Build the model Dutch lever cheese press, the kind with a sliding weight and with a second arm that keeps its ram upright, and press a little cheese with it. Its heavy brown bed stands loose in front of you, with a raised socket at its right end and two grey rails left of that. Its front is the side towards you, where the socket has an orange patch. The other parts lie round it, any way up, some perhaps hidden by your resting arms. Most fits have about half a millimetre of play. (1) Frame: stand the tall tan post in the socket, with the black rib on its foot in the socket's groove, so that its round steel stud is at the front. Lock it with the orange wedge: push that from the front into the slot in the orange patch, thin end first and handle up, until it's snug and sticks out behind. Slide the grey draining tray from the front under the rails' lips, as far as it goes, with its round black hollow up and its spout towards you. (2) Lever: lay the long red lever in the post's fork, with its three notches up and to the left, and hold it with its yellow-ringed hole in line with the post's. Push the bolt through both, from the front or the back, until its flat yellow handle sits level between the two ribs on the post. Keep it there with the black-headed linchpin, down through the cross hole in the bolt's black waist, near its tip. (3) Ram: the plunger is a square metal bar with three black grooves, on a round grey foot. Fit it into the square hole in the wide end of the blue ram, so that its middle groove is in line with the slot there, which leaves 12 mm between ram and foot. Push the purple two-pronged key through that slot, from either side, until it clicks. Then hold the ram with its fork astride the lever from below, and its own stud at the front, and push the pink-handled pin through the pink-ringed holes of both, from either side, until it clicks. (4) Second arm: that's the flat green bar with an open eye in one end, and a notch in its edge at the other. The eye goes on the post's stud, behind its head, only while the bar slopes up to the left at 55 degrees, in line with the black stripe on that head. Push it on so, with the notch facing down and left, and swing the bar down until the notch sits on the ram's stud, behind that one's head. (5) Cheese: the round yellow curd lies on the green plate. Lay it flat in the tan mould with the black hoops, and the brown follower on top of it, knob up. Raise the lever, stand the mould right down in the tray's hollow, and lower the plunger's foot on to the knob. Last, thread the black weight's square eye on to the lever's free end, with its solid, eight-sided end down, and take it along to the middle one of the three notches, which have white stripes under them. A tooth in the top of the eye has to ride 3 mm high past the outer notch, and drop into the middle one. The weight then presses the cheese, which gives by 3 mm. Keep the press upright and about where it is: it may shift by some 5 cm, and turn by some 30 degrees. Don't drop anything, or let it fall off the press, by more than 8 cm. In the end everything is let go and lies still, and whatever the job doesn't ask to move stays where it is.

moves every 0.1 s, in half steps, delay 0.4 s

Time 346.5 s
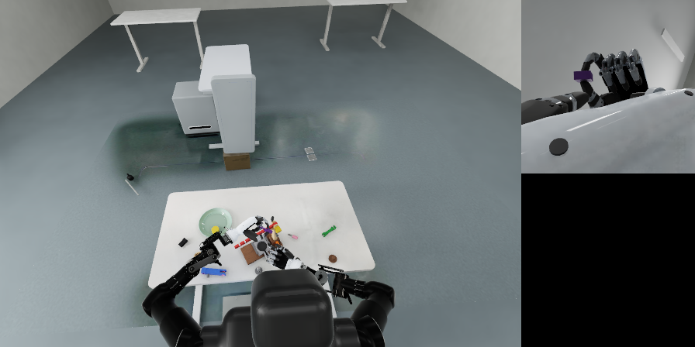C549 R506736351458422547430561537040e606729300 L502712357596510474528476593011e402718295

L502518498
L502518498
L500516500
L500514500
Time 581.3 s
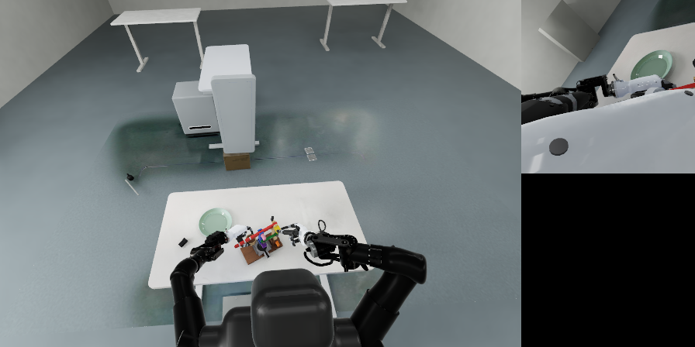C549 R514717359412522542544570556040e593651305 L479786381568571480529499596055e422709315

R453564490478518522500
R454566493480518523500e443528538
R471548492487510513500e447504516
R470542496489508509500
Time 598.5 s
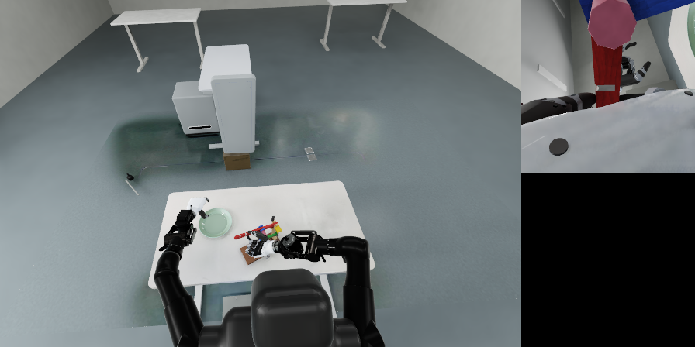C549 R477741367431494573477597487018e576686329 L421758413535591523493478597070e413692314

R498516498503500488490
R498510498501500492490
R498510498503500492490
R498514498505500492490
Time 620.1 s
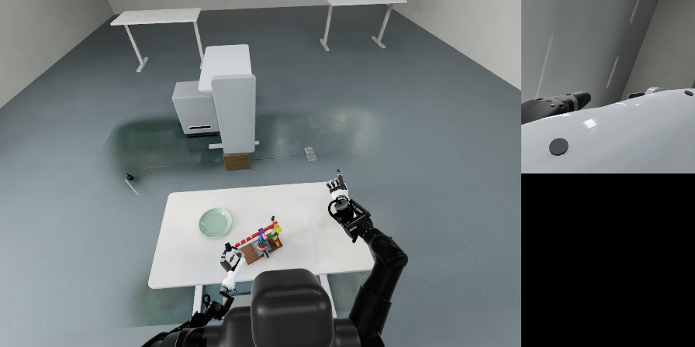C549 R585699428512454588532586541036e594666316 L454756356452501588588504548030e404736259

hold
hold
L502502498
L504502496
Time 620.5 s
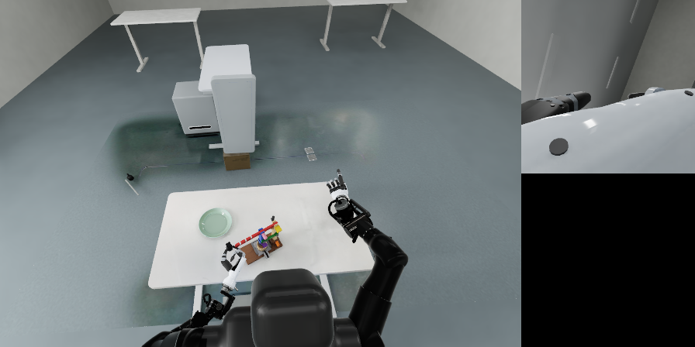C549 R585699428512454588532586541036e594666316 L454756357452501588588504548030e405736260

L506502496
L508504497
L508504497
L504502496
L504502496
L506502496
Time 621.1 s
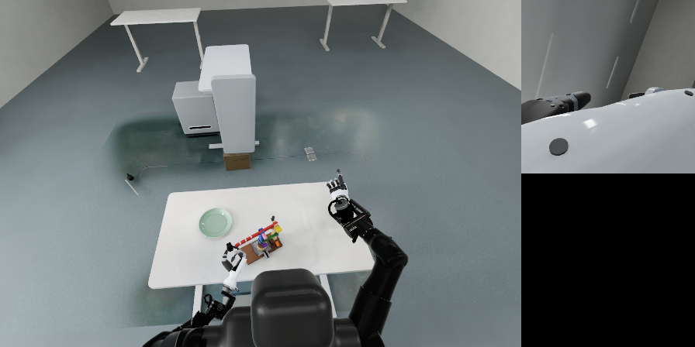C549 R585699428512454588532586541036e594666316 L455756357452500588588504548030e405737260

L506504494498500502490
L506504494
L506502494
L504500496
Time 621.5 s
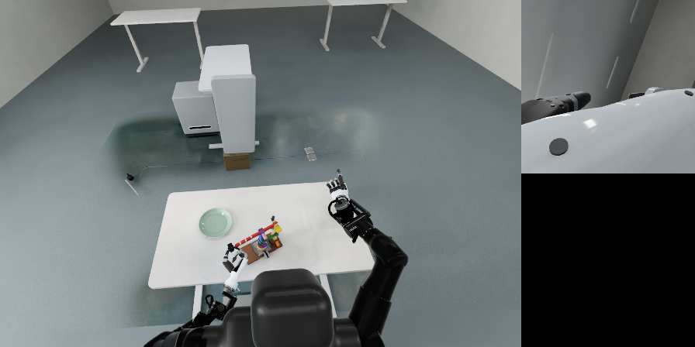C549 R585699428512454588532586541036e594666316 L457757356452500588588504548030e406737260

hold
hold
hold
hold
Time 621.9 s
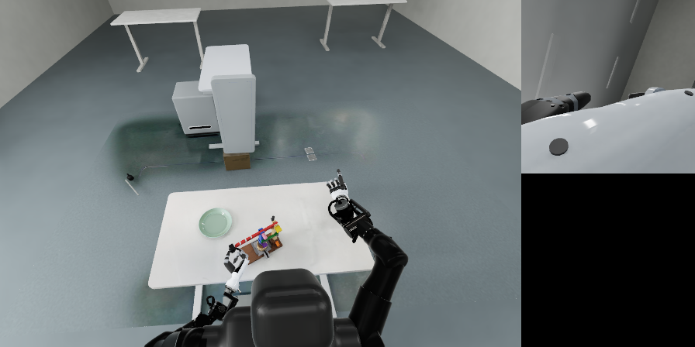C549 R585699428512454588532586541036e594666316 L458757355452500588588505548030e406738260

L504500502
L508502505
L510500505
L510500505
L506500504
L504500504
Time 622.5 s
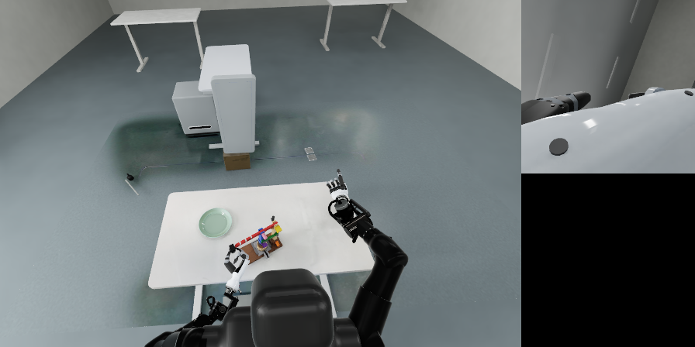C549 R585699428512454588532586541036e594666316 L458757355452501588588505548030e407738260

L506500504500502502490
L506500504
L506500504
L508500505
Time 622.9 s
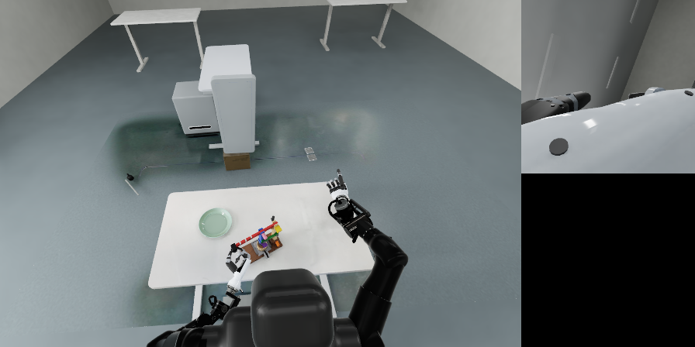C549 R585699428512454588532586541036e594666316 L460758356452501588588505548030e408739261

L506498504
L506498504
L508498507
L506498504
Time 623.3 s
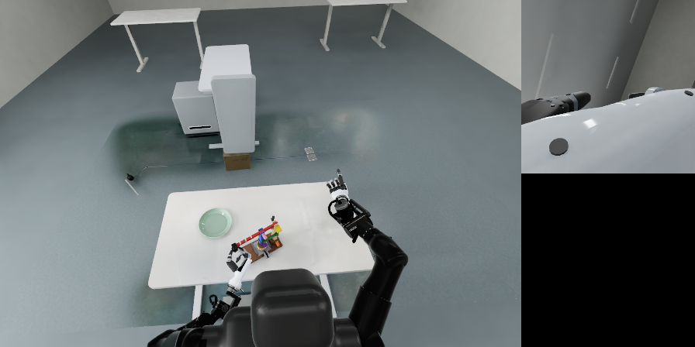C549 R585699428512454588532586541036e594666316 L461758356453500588588506547030e408739262

L506498504
L508498505
L506498504
L502498504
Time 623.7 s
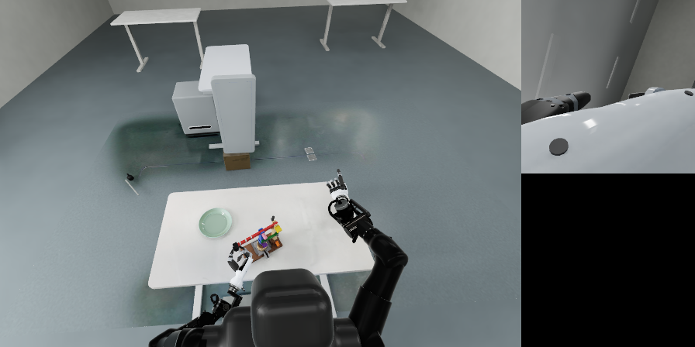C549 R585699428512454588532586541036e594666316 L462757357453500588588506547030e409740263

L500500502
hold
hold
hold
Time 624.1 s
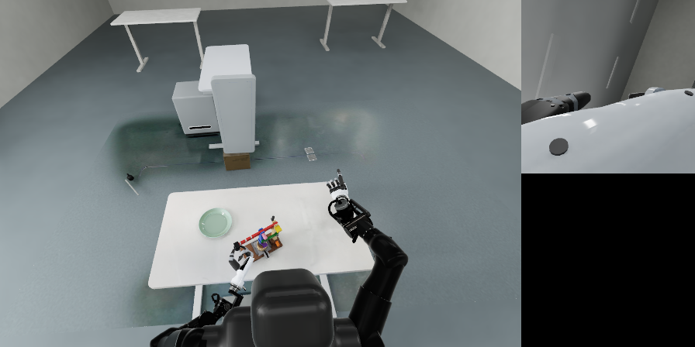C549 R585699428512454588532586541036e594666316 L463757358453501588588506547030e409740263

hold
L508500505
L515500509
L519500511
L517498511
L512498507
L510498507
L512500507
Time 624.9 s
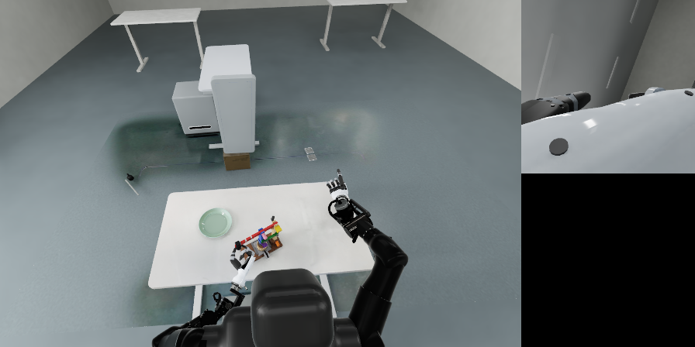C549 R585699428512454588532585541036e594666316 L465757359453500588588506547030e411741265

L512500507
L508500505
L508500505
L508500505
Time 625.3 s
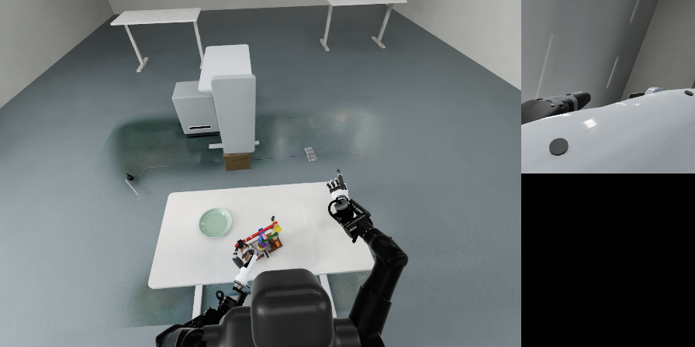C549 R585699428512454588532585541036e594666316 L467757361453500588588506547030e413742266

L508500505
L508500505
L506500502
L506500502
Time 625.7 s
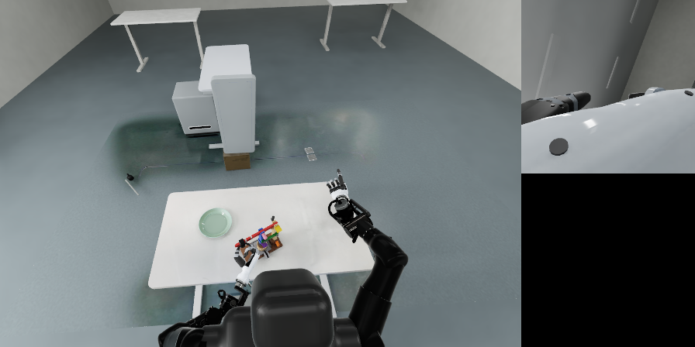C549 R585699428512454588532585541036e594666316 L469757362453500588588506547030e414743268

L506500504
L506500504
L508500505
L508500505
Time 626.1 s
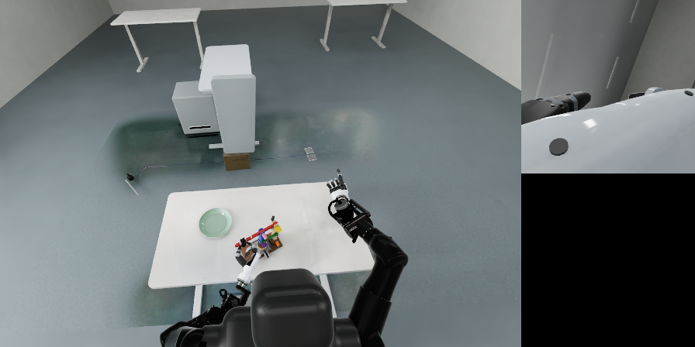C549 R585699428512454588532585541036e594666316 L471757362453500588588506547030e415744269

L506498504
L506500504
L508500505
L508500503
